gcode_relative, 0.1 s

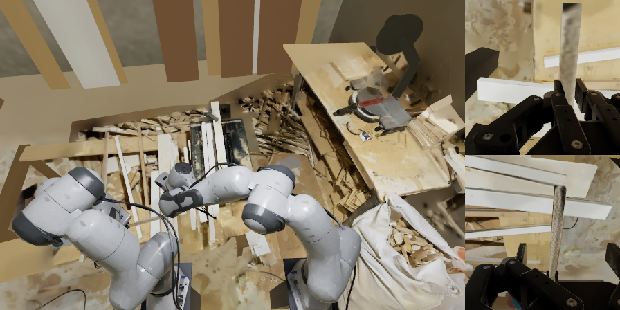R 328 337 283, -9 38 -92, -97 -24 0, 88. L 273 549 187, 0 0 -100, 97 24 0, 17. Camera -144 38 1461, 54 -2 -84, -4 -100 0

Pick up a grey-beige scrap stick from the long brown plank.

T1 G91 G1 X-1.2 Y4.2 Z-7.3 A0.0 B0.0 C0.0 S47.2
T2 G91 G1 X0.0 Y0.0 Z0.0 A0.0 B0.0 C0.0 S0.5
